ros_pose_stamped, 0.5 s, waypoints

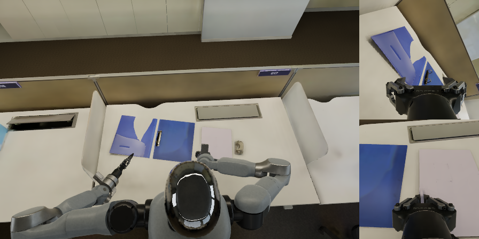R 438 -141 26, 55 -8 -83, -14 -99 0, 9. L 391 320 113, 84 -38 -39, 12 -57 82, 101. Camera -108 33 1344, 52 -2 -85, -5 -100 0
right_pose: {position: {x: 0.4375, y: -0.1409, z: 0.0262}, orientation: {x: 0.954, y: -0.067, z: 0.292, w: 0.022}}
right_gripper: {position: 0.0088}
left_pose: {position: {x: 0.3908, y: 0.3195, z: 0.1129}, orientation: {x: 0.788, y: 0.269, z: 0.403, w: 0.379}}
left_gripper: {position: 0.1009}

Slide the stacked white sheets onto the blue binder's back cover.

right_pose: {position: {x: 0.4441, y: -0.1406, z: 0.0466}, orientation: {x: 0.951, y: -0.068, z: 0.301, w: 0.021}}
right_gripper: {position: 0.0000}
left_pose: {position: {x: 0.3909, y: 0.3195, z: 0.1130}, orientation: {x: 0.788, y: 0.269, z: 0.404, w: 0.380}}
left_gripper: {position: 0.1017}
